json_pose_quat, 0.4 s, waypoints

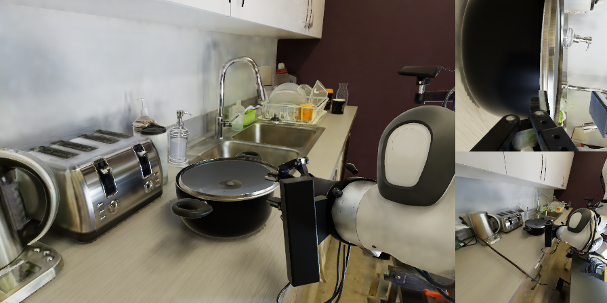R 446 146 142, 78 -58 -24, 18 -16 97, 39. Camera 327 646 396, 38 -87 -33, -92 -40 0
{"arm": {"position": [0.446, 0.146, 0.142], "rotation": [0.547, 0.708, 0.344, 0.283], "gripper": 0.039}}

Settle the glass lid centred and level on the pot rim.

{"arm": {"position": [0.452, 0.134, 0.125], "rotation": [0.582, 0.650, 0.362, 0.329], "gripper": 0.034}}
